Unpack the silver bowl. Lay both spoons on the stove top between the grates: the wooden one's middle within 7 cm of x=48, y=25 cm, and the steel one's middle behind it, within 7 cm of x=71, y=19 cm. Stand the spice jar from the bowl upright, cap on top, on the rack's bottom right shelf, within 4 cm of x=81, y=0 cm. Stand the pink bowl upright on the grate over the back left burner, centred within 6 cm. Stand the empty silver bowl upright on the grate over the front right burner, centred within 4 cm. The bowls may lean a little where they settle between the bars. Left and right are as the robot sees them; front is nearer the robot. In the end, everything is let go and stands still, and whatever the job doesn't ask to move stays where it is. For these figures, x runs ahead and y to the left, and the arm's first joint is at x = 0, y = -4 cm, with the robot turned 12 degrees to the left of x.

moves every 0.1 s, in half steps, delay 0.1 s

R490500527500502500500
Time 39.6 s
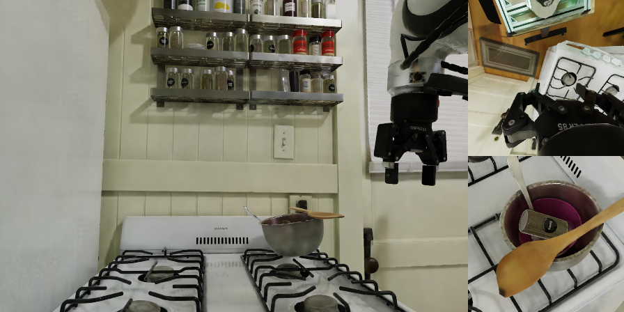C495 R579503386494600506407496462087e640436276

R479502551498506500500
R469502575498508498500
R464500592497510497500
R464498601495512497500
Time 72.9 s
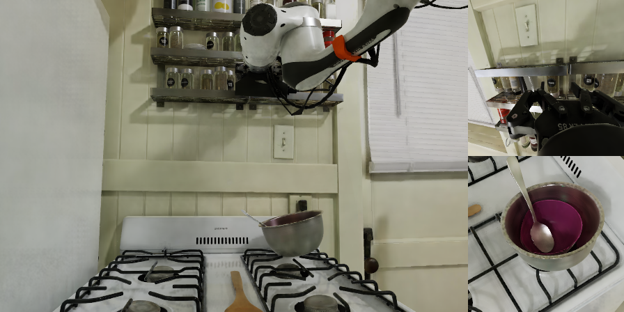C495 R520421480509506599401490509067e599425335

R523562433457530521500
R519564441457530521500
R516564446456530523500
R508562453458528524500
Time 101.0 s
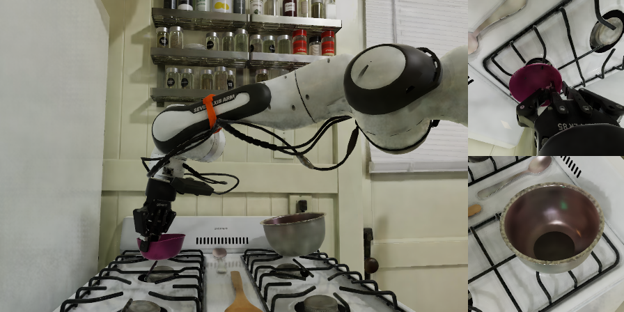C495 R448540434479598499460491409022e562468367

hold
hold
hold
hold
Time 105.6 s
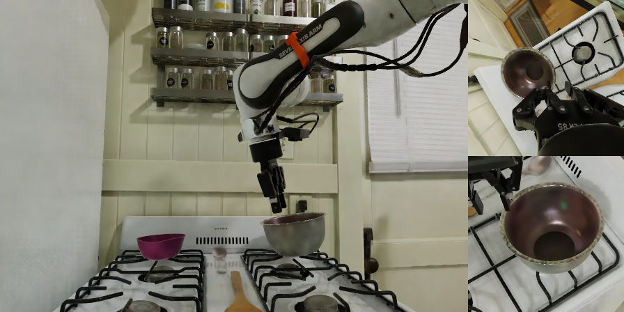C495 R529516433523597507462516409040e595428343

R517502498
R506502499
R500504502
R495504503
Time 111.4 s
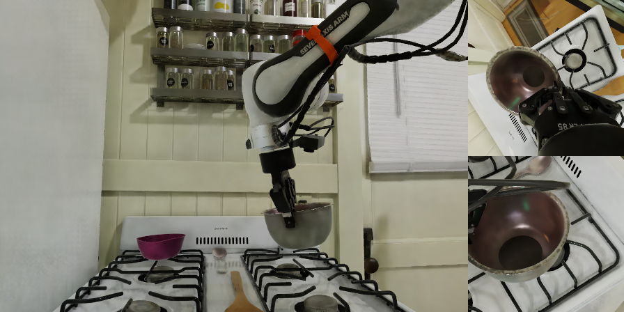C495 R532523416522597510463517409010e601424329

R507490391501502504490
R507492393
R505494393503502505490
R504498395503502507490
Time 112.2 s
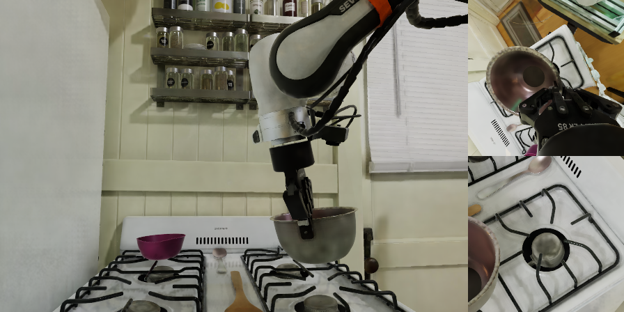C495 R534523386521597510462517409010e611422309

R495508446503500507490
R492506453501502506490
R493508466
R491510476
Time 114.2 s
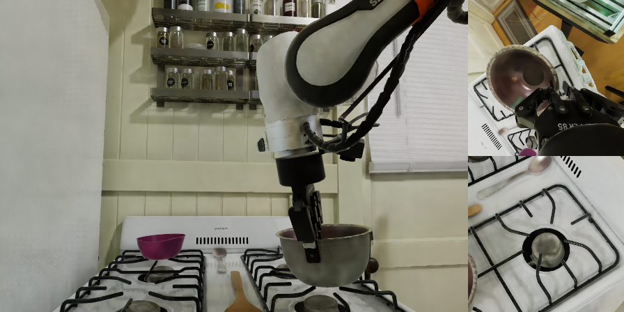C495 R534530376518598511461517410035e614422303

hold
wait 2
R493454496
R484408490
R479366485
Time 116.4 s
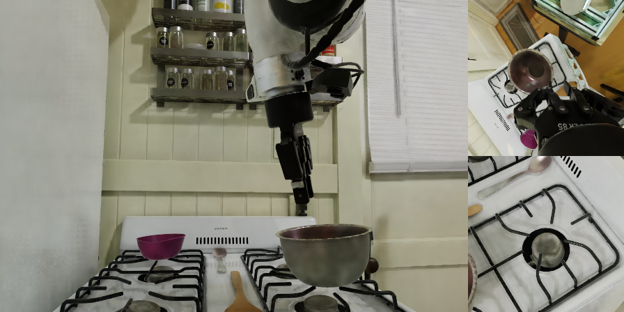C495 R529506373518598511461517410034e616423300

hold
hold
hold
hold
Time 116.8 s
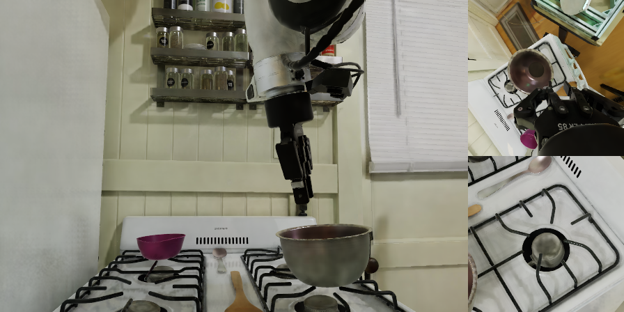C495 R529506373518598510461517410034e616423300

hold
hold
hold
hold
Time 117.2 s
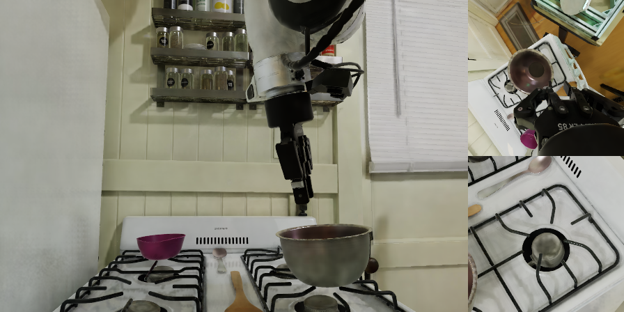C495 R529506373518598510461517410034e616423300

done
